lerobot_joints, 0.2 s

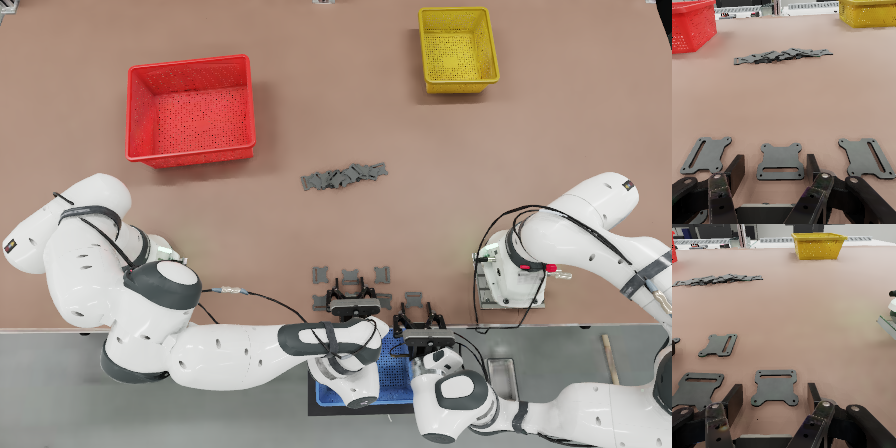R joints 31 -73 121 -130 30 110 120, -146 -248 11, 86 -1 -52, -1 -100 0, 67. L joints -139 61 27 -86 25 109 -133, -73 -62 12, 85 5 -53, 4 -100 -4, 65. Camera -249 -21 1128, 30 0 -95, -1 -100 0
{"right_j1.pos": 31.5, "right_j2.pos": -72.9, "right_j3.pos": 120.8, "right_j4.pos": -130.3, "right_j5.pos": 29.6, "right_j6.pos": 110.4, "right_j7.pos": 119.7, "right_grip.pos": 78, "left_j1.pos": -139.0, "left_j2.pos": 61.4, "left_j3.pos": 27.5, "left_j4.pos": -86.4, "left_j5.pos": 24.8, "left_j6.pos": 108.6, "left_j7.pos": -133.5, "left_grip.pos": 76}

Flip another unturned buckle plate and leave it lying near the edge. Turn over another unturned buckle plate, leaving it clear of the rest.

{"right_j1.pos": 30.9, "right_j2.pos": -73.1, "right_j3.pos": 121.2, "right_j4.pos": -129.7, "right_j5.pos": 30.2, "right_j6.pos": 110.7, "right_j7.pos": 119.5, "right_grip.pos": 31, "left_j1.pos": -138.2, "left_j2.pos": 62.8, "left_j3.pos": 27.3, "left_j4.pos": -84.4, "left_j5.pos": 24.4, "left_j6.pos": 108.0, "left_j7.pos": -133.3, "left_grip.pos": 30}
